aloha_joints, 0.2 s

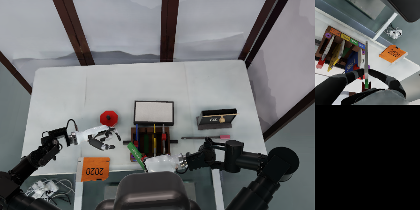R joints 84 -44 -1 119 -133 -15 22, 221 -3 235, 23 31 -92, -61 78 11, 5, tips -28 137 180, -33 160 188, -34 130 137, -57 132 135, -75 133 133. L joints -59 58 -6 -87 37 -30 -28, 322 132 251, -54 -84 -1, 84 -54 4, 28, tips 48 128 182, 54 171 190, 48 129 136, 70 131 131, 89 132 128. Camera 1 -12 1275, 43 -2 -90, -1 -100 2
[-1.031, 1.009, -0.109, -1.525, 0.638, -0.515, -0.493, 0.30, 0.048, 0.128, 0.182, 0.054, 0.171, 0.190, 0.048, 0.129, 0.136, 0.070, 0.131, 0.131, 0.089, 0.132, 0.128, 1.466, -0.771, -0.011, 2.072, -2.318, -0.258, 0.387, 0.05, -0.028, 0.137, 0.180, -0.033, 0.160, 0.188, -0.034, 0.130, 0.137, -0.057, 0.132, 0.135, -0.075, 0.133, 0.133]

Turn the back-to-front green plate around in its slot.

[-1.026, 1.014, -0.110, -1.526, 0.637, -0.515, -0.496, 0.37, 0.048, 0.128, 0.182, 0.054, 0.171, 0.190, 0.048, 0.129, 0.136, 0.070, 0.131, 0.131, 0.089, 0.132, 0.128, 1.466, -0.771, -0.011, 2.072, -2.318, -0.258, 0.387, 0.00, -0.028, 0.137, 0.180, -0.033, 0.160, 0.188, -0.034, 0.130, 0.137, -0.057, 0.132, 0.135, -0.075, 0.133, 0.133]
